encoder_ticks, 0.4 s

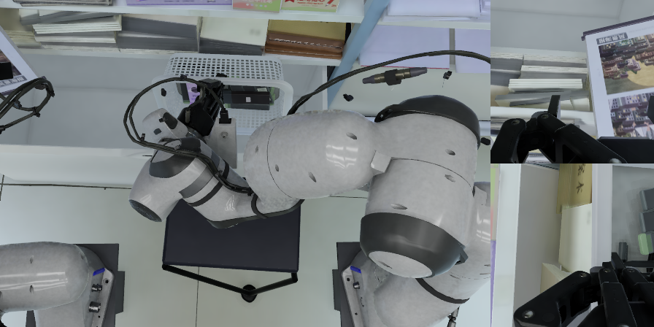R joints 37 17 32 -129 -83 98 42, 405 14 493, 86 -38 -34, -38 -3 -93, 6. L joints 4 -63 8 -161 3 127 6, 348 422 675, 47 0 -88, -2 100 -1, 89. Camera -3 -8 1453, 23 -3 -97, -1 -100 3
2467,2244,2410,580,1109,3163,2527,6,2091,1336,2140,217,2085,3487,2114,89

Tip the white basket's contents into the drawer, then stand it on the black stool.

2582,2419,2370,630,993,2970,2739,0,2091,1336,2140,217,2085,3487,2114,89
